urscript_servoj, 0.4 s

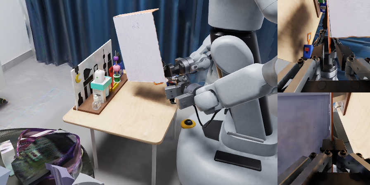R joints -72 64 -13 71 109 -13 -36, 345 0 119, 69 71 -13, -25 6 -97, 2. L joints 101 -66 -10 -93 -88 16 28, 229 27 151, 69 -69 -22, 25 -5 97, 23. Camera -54 1102 756, 32 -80 -51, -93 -36 -1
servoj([-1.2521, 1.1171, -0.2211, 1.2316, 1.8989, -0.2220, -0.6348]) # right
rq_move(249) # right
servoj([1.7606, -1.1599, -0.1712, -1.6190, -1.5429, 0.2746, 0.4922]) # left
rq_move(194) # left

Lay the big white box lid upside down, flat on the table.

rq_move(255) # right
servoj([1.7294, -1.1823, -0.1576, -1.6039, -1.5374, 0.2747, 0.4717]) # left
rq_move(196) # left
